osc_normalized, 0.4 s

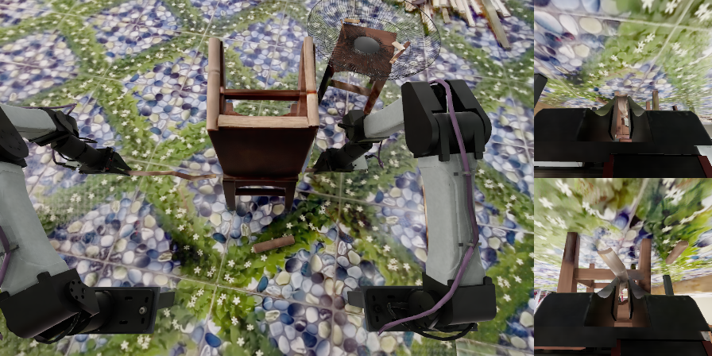R 401 -191 158, -3 32 -95, -100 -9 0, 14. L 388 455 167, -3 -24 -97, 100 -8 -1, 16. Camera 45 -2 899, 40 -2 -92, 0 -100 2

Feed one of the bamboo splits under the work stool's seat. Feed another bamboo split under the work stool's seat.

[0.000, 0.004, 0.000, 0.000, 0.000, 0.000, 1.00, 0.000, 0.000, 0.000, 0.000, 0.000, 0.000, 1.00]
